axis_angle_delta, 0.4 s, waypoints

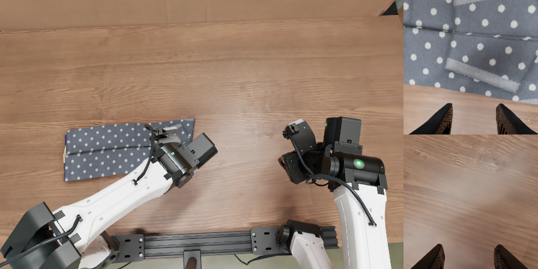R 206 -247 144, 31 22 -92, 36 -93 -9, 39. L 222 70 87, 31 18 -93, 16 -98 -14, 38. Camera 68 -11 828, 30 -2 -95, -5 -100 0

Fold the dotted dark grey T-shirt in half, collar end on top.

right position: -1.9 -1.5 0.6; rotation: -0.03 -0.55 0.84 17.2; gripper: 4.0
left position: 1.1 -7.7 -2.2; rotation: -0.35 -0.83 0.44 13.1; gripper: 4.0
